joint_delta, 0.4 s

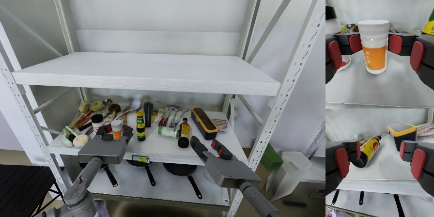R joints 94 -107 68 98 -28 -30 -149, 741 -218 72, 96 21 -20, 15 -94 -31, 106. L joints -101 -85 140 -90 63 49 -77, 853 245 77, 98 -5 -17, -6 -100 -5, 28. Torso joints 434. Base. Camera 130 0 623, 87 0 -50, 0 -100 1

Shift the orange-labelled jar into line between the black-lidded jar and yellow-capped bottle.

L499499502496501503503491
